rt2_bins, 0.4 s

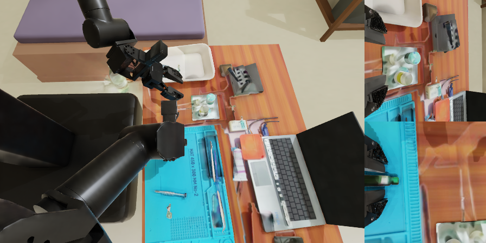R 305 2 19, 0 27 -96, 100 0 0, 29. L 345 190 120, 74 1 -67, 0 -100 -1, 52. Camera 335 -202 714, 1 39 -92, 100 -3 0

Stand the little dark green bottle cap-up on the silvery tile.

0 126 109 154 123 129 127 159 124 117 124 110 137 137 91
